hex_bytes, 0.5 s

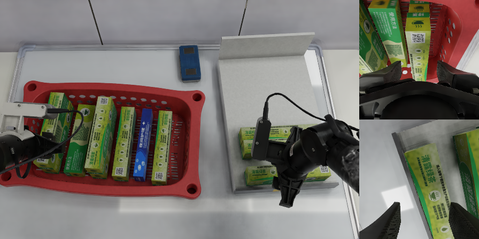R 214 746 225, -8 100 5, 26 -3 97, 50. L -314 734 301, 4 86 51, -100 0 8, 55. Camera 868, 0 90 43, 100 0 0

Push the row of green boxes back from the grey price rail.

7427537D9712878C7E6B180080080080080080072C
